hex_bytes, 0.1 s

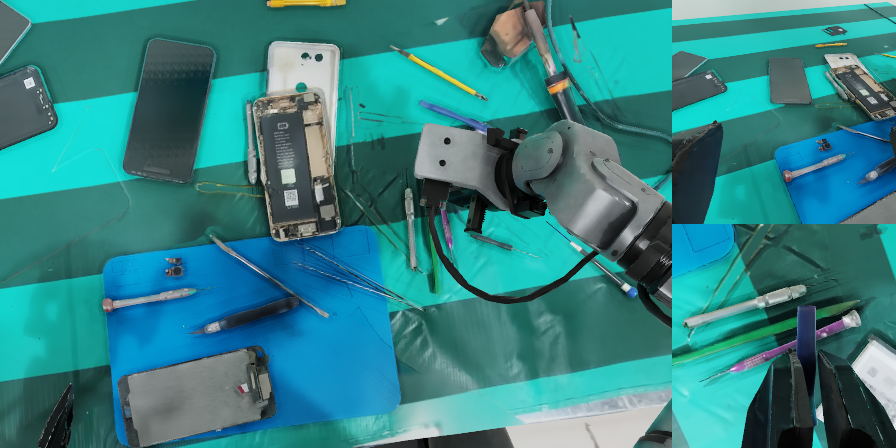R 116 803 167, -41 91 7, 22 3 98, 9. L -255 678 -16, 28 24 93, 96 -7 -27, 80. Camera 859, 0 99 16, 100 0 0

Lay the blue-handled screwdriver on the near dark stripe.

7C177A7E08B87F769CFFF800800800800800800000
